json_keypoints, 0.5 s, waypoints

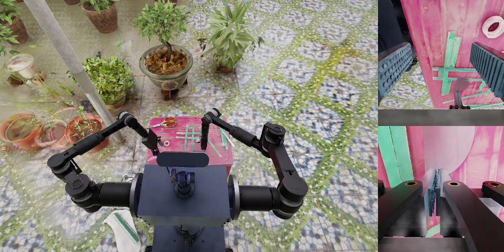R 457 -95 18, 0 0 -100, 100 -7 0, 2. L 392 188 113, 0 -33 -94, 100 1 0, 68. Camera -198 -40 1317, 54 4 -84, 3 -100 -2
{"right": {"points": [456.9, -94.2, 137.6, 445.9, -93.8, 17.6, 467.5, -95.4, 17.6]}, "left": {"points": [391.9, 227.9, 226.0, 435.7, 188.0, 112.7, 348.0, 187.3, 113.0]}}

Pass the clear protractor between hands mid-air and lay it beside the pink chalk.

{"right": {"points": [463.5, -83.1, 147.3, 432.1, -81.5, 27.3, 494.7, -85.9, 27.3]}, "left": {"points": [392.1, 227.8, 226.0, 436.9, 188.3, 112.7, 347.2, 187.4, 113.1]}}
